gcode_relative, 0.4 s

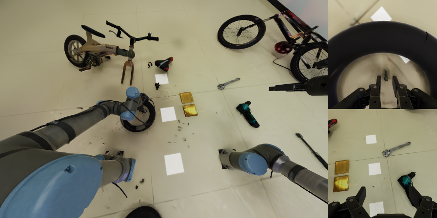R 370 -517 422, 48 -2 -87, 0 -100 2, 88. L 393 263 28, -1 0 -100, -54 -84 0, 27. Camera 105 87 807, 37 -3 -93, -1 -100 3

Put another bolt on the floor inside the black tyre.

T2 G91 G1 X-17.0 Y-59.7 Z53.6 A0.0 B-0.2 C8.4 S26.9
